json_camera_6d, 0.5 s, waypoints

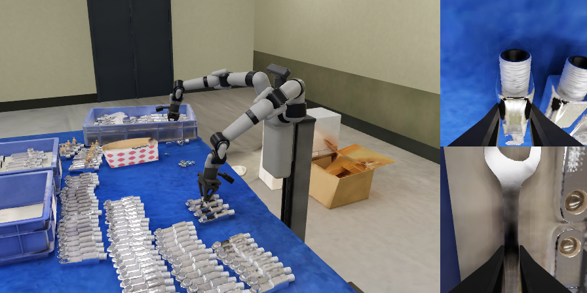R -296 -128 2414, -21 93 30, -19 -34 92, 15. L -62 211 1645, -21 95 23, 45 30 -84, 28. Camera 787, 0 -94 -34
{"right": {"position": [-0.296, -0.128, 2.414], "rotation": [-0.959, -0.142, -0.247, -0.188, -0.337, 0.923], "gripper": 0.015}, "left": {"position": [-0.062, 0.211, 1.645], "rotation": [0.869, 0.077, 0.490, 0.448, 0.301, -0.842], "gripper": 0.028}}

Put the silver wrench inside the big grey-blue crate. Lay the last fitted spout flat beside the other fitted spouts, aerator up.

{"right": {"position": [-0.297, -0.115, 2.419], "rotation": [-0.957, -0.153, -0.248, -0.184, -0.343, 0.921], "gripper": 0.000}, "left": {"position": [-0.068, 0.209, 1.647], "rotation": [0.865, 0.091, 0.494, 0.448, 0.306, -0.840], "gripper": 0.000}}
